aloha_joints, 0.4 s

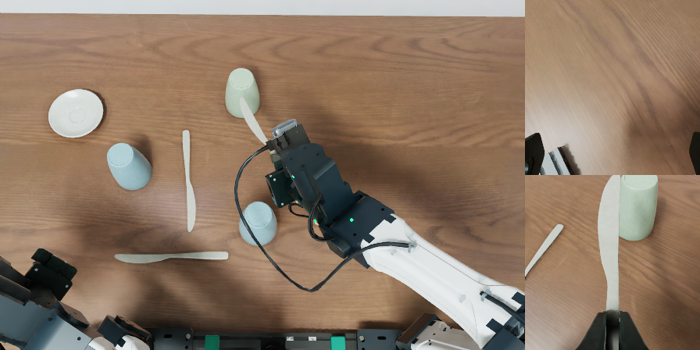R joints 42 81 47 -3 9 9, 323 -1 159, 69 40 -61, 48 -87 -3, 10. L joints 58 27 32 -52 1 0, 99 410 160, 36 58 -73, 85 -53 1, 90. Camera 28 35 899, 34 -1 -94, 0 -100 1
[1.006, 0.470, 0.560, -0.912, 0.016, 0.001, 0.98, 0.729, 1.420, 0.816, -0.053, 0.151, 0.152, 0.11]

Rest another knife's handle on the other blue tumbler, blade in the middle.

[1.006, 0.470, 0.560, -0.912, 0.016, 0.001, 0.99, 0.847, 1.538, 0.955, -0.125, 0.245, 0.235, 0.00]
